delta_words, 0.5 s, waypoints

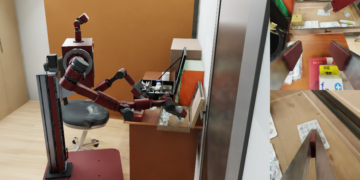R 339 865 1775, 46 74 49, 73 0 -68, 0. L 93 776 1902, 65 75 -15, -23 1 -97, 54. Camera 887, 0 34 94, 100 0 0

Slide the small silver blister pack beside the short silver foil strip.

R right 6 down 1 near 81 tipnear 3 cw 5 tipleft 4 L right 111 down 16 near 2 ccw 2 open 1
